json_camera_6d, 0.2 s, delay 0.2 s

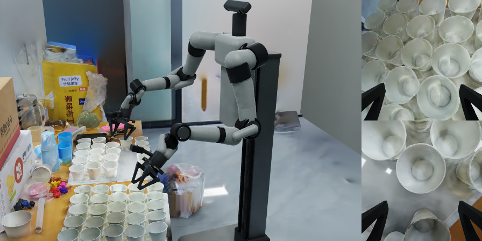R -296 74 1953, -25 97 -1, -80 -20 57, 84. L -154 225 1452, -64 75 -17, -35 -9 93, 87. Base. Camera 832, 0 -94 -34
{"right": {"position": [-0.296, 0.074, 1.953], "rotation": [-0.548, -0.153, -0.822, -0.797, -0.203, 0.569], "gripper": 0.084}, "left": {"position": [-0.154, 0.225, 1.452], "rotation": [-0.682, -0.659, -0.318, -0.352, -0.085, 0.932], "gripper": 0.087}, "base": [0.000, 0.000, 0.000]}

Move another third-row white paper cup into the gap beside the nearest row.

{"right": {"position": [-0.310, 0.078, 1.931], "rotation": [-0.545, -0.162, -0.823, -0.798, -0.201, 0.568], "gripper": 0.085}, "left": {"position": [-0.154, 0.225, 1.452], "rotation": [-0.682, -0.659, -0.317, -0.351, -0.085, 0.932], "gripper": 0.088}, "base": [0.000, 0.000, 0.000]}
